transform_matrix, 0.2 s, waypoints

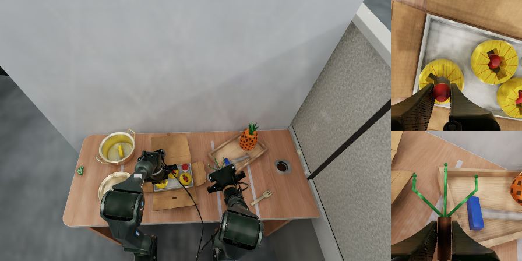R 280 -166 60, 77 9 -63, 32 -91 26, 14. L 264 106 48, 5 -3 -100, 37 -93 5, 18. Camera -122 -37 1001, 56 -2 -83, -3 -100 0
right matrix: 0.551 0.321 0.770 0.280 0.399 -0.912 0.095 -0.166 0.733 0.255 -0.631 0.060; gripper: 0.014
left matrix: 0.927 0.372 0.054 0.264 0.374 -0.927 -0.032 0.106 0.038 0.049 -0.998 0.048; gripper: 0.018

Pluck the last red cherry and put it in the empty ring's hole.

right matrix: 0.547 0.321 0.773 0.280 0.401 -0.911 0.095 -0.166 0.735 0.258 -0.627 0.060; gripper: 0.009
left matrix: 0.926 0.373 0.053 0.264 0.375 -0.926 -0.037 0.107 0.035 0.054 -0.998 0.041; gripper: 0.015
